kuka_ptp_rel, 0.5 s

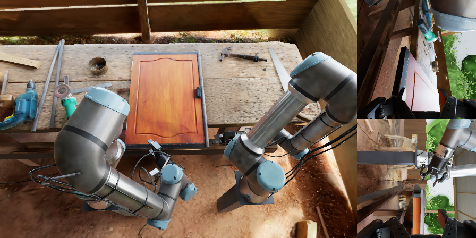R joints 38 -53 146 -93 -53 -90, 245 -197 18, -3 100 0, -1 0 100, 66. L joints -23 -75 134 -79 -59 -69, 199 132 74, 79 54 -30, 34 3 94, 66. Camera -194 25 1074, 47 -3 -88, -4 -100 1

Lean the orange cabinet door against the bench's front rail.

R: GRIP(65.5)
L: PTP_REL {A1 -7.23, A2 12.87, A3 4.50, A4 -5.93, A5 -5.62, A6 -12.19}
